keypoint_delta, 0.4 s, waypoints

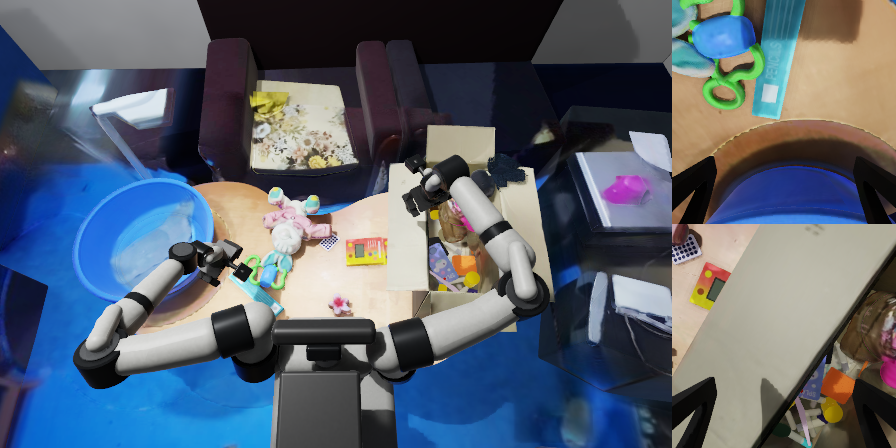R 232 905 534, -9 97 25, 88 -4 47, 86. L -349 1069 398, 0 100 1, -48 1 -88, 89. Camera 1271, -1 89 46, 100 1 0

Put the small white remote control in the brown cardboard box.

R355558533517506451493505499 L500500500500500500500500500
